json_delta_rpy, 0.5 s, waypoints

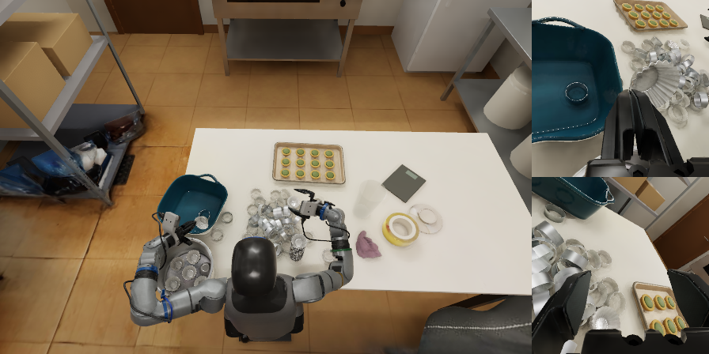R 347 -131 156, 54 81 -22, 72 -31 63, 70. L 244 235 189, 72 -56 -41, -50 -83 26, 2. Camera -193 -20 1123, 56 -1 -83, -3 -100 -1

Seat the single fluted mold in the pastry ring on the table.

{"right": {"position": {"x": 10.8, "y": 13.6, "z": 7.3}, "rotation": {"roll": -0.8, "pitch": -3.1, "yaw": 2.0}}, "left": {"position": {"x": 67.9, "y": -59.7, "z": 24.1}, "rotation": {"roll": -13.4, "pitch": -4.4, "yaw": 0.9}, "grip": 0.00}}
